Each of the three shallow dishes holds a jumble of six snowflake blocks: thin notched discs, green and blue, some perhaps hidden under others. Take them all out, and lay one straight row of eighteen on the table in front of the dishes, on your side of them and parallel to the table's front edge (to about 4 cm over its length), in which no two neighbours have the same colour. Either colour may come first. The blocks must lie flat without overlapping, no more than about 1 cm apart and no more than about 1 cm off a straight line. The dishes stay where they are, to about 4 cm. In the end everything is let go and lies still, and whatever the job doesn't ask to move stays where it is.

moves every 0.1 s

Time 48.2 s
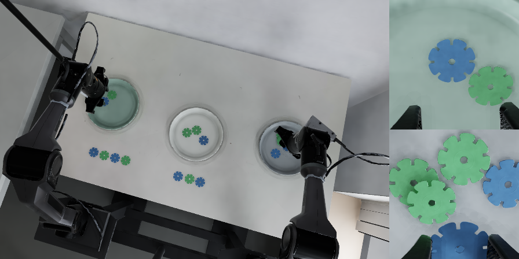C580 R571734276497600503576504435031 L422732316500600499519501598042

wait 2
R496501497500496500500 L494509500500492500500
R493501495500492500500 L489517501500484501500
R486501491500487500500 L487527501500482501500
R482503487499484499500 L487534502501483502500
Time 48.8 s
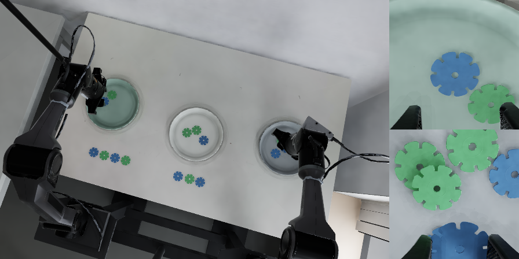C580 R569734275497600502580504440031 L420734316500600500507500600042

R476504484499481499500 L491530501501490501500
R472504482500479499500 L494523501500495501500
R468505479500476499500 L496517501
R465505477500475499500 L496515500
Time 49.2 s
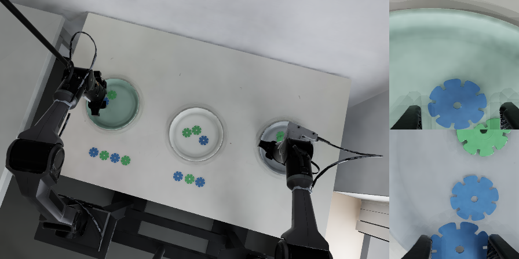C580 R558734268498600501593503462031 L419741316498600500499500600042

R464506476500473499500 L496514499
R463506475500472499500 L496514498498499501500
R463507475499472499500 L497511499
R463508474499471499500 L497509499
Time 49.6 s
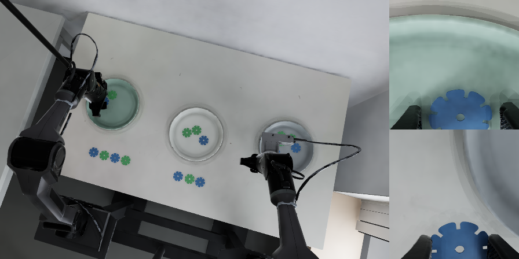C580 R546733260498600501600502493031 L419744316498600499498501600042

R463508474499471499500 L497507500
R463508474499471499500 L497507500
R464508474499472499500 L497507499
R464509474498472499500 L497507499
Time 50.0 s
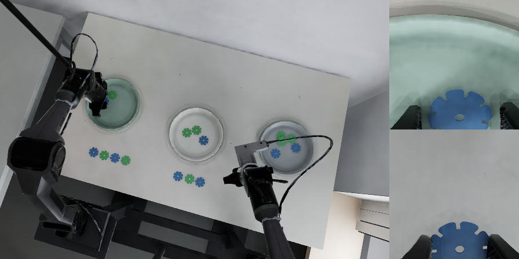C580 R533733252499600501597501526031 L419744316498600499498501600042

R468510476498473499500 L498506499499500500482
R471510478498474499500 L498506500500500500482
R476512481498476500500 L498504497499500500491
R479515483498478500500 L498503497499500500494
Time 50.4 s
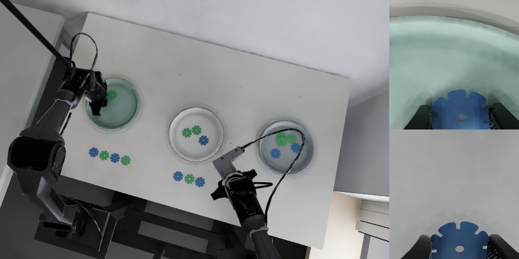C580 R524734246500600501585500553031 L418744317498600500498500600032

R483520486498480500500 L498501498500500500494
R486524487497482500500 L499500498500500500494
R491526490497486500500 L498490498500500500504
R494529492497489499500 L498481498
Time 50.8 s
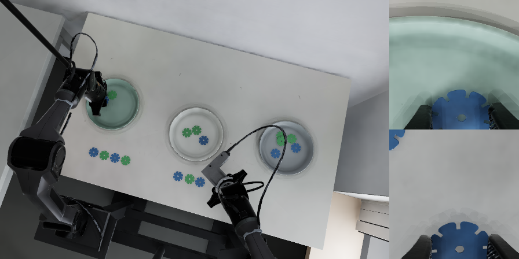C580 R520738243500600502573499569031 L418744317498600499498500600032

R497527493496494499500 L499471498
R499524494496497500500 L500462499501501499500
R501519494496499500500 L501466502
R501515493497500500500 L501476502
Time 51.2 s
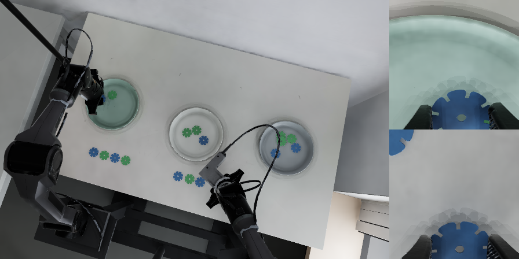C580 R519741243500600502569499572031 L417737316498600499497501600032

R501513493496501500500 L502485501
R501513493496501500500 L502488500
R501512494496501500500 L503488501
R501512493496501500500 L502490501
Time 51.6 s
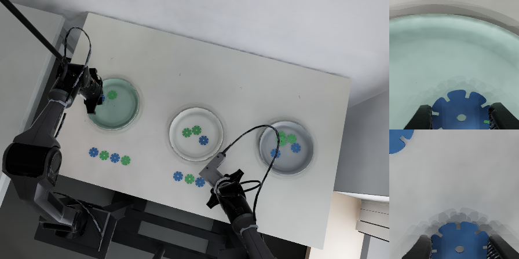C580 R519743243500600501569499572031 L417735317498600499498501600032

R500510494 L502493501
R500506496 L501497500
R500503498
hold
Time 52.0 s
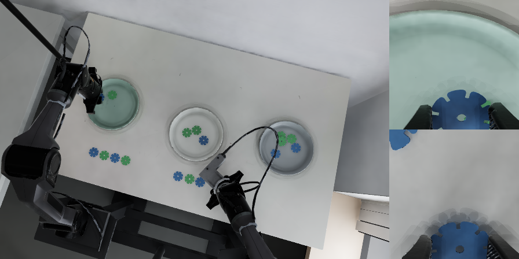C580 R519744242500600499570501572031 L418734317498600500498500600032

hold
hold
R500500500500500500514 L504501495500501500500
R500500500500500500512 L507501489500503500500
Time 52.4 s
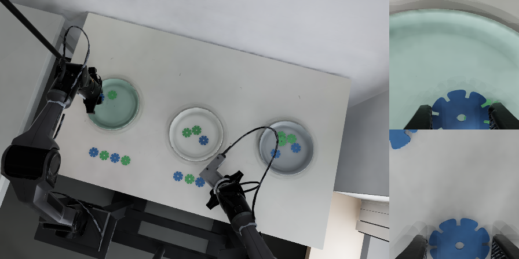C580 R519744242500600499570501572040 L418733316498600500498500600032

R500499500500500500506 L513503478499505500500
L519505470499507500500
R500490500 L525506462500509499500
R500481500 L529506456501510499500
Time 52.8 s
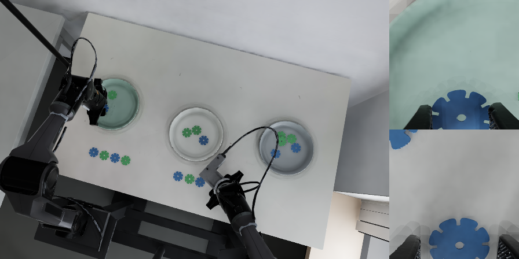C580 R519744241500600499570501572043 L423733305499600499506501600032

R506471505500503500500 L531507452501511499500
R512464510501505500500 L532508451500511499500
R525471519501508500500 L532509451500510500500
R536479525501509500500 L531509450500510500500
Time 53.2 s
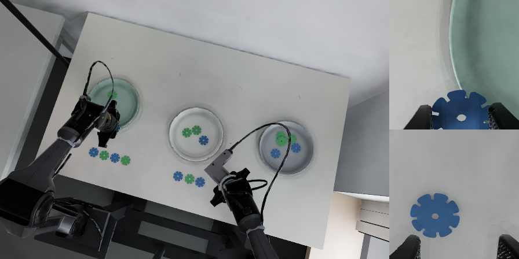C580 R524736245499600499574501567043 L433733288500600499519501598032

R550487534501510499500 L530510449500510500500
R559491539500510499500 L529510449500510500500
R565493542500511499500 L526511454500510501500
R568493543500511499500 L523511459500510501500
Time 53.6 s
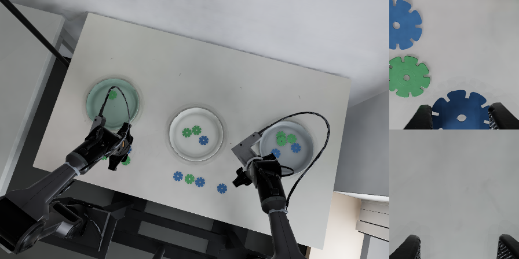C580 R542734258499600499582502557043 L443733272501600500531500595032

R567492543500511499500 L518515467499509501500
R567492542500510499500 L515520472499508501500
R559491537501509499500 L509526481499506502500
R553490532501509498500 L506530487500506502500
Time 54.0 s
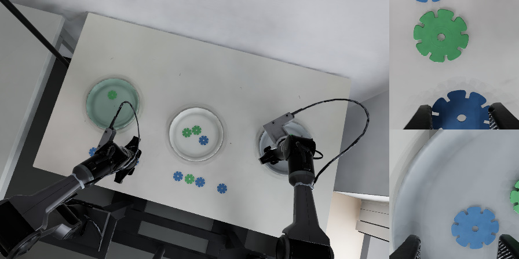C580 R562735272498600499589502546043 L448737263502600501539499592032

R539489523501507498500 L502529493500504502500
R530488516501506498500 L500527495499502502500
R518487509501504499500 L499520497499501503500
R511487504 L498515497498501503500
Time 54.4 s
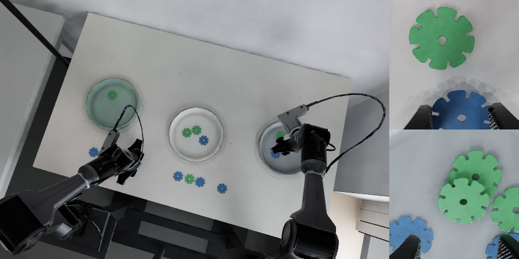C580 R570736277498600498591503540043 L448741263502600501540498592032

R506486501 L498512497498501503500
R505486501 L498511497498501503500
R505486501 L498511497498501503500
R505486502 L498511497499501502500
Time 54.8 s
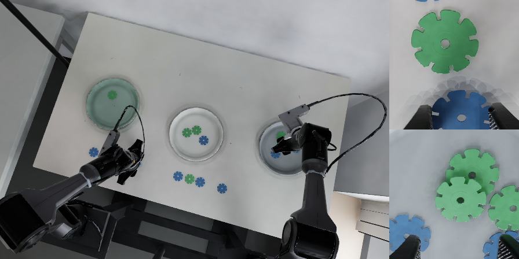C580 R571736277498600498592503540043 L448742263501600501540499592032

R504488501 L499508498
R503490501 L499505498
R502493501 L498503498
R501496501 L499502499
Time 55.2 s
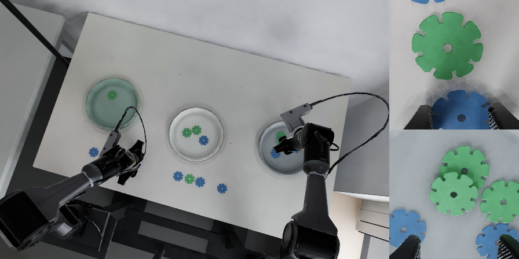C580 R572733278499600499592501540043 L448744262501600500541499591032

hold
hold
hold
hold
R496508506501500498500 L500500500500500500514
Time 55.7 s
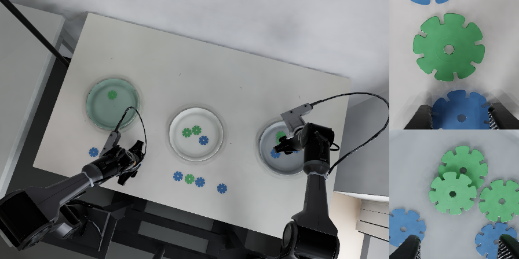C580 R572733278499600499592501539043 L448744262500600500541500591034

R492515511502500496500 L500500500500500500512
R491525512502500496500 L500499500500500500507
R490534511501499496500 L500498500
R493532506 L500492500
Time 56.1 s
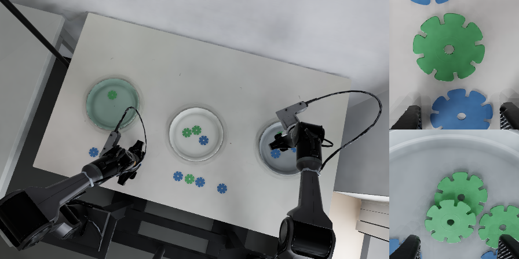C580 R570738281503600501592496538043 L448744262500600500541500591043

R496526502 L500487500
R497519500 L499478502499504501500
R497517499 L498472505500507501500
R497516499 L495473512500511500500
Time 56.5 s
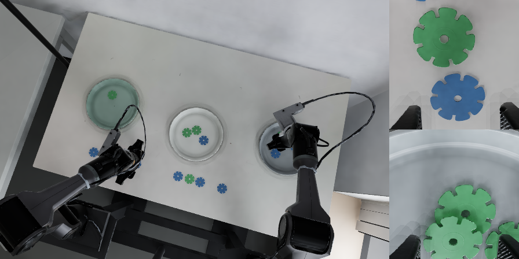C580 R570742281504600501592496538043 L448739263500600500545500589043

R497515498498499500500 L492476518500512500500
R497513498 L488483526500514501500
R497511498 L487487531500516500500
R497509499 L484491539499518500500
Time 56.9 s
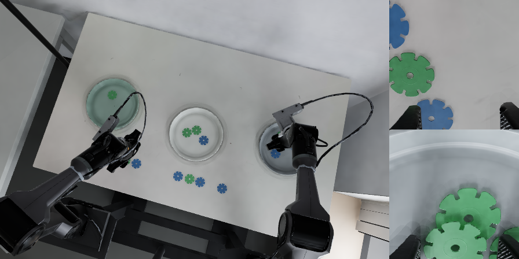C580 R570744281504600500592496538043 L444734272500600501559499581043

R497508499 L481494544499519501500
R497508499 L480494548499520501500
R497508499 L479493550499520500500
R497507499499499500482 L479492551499521500500
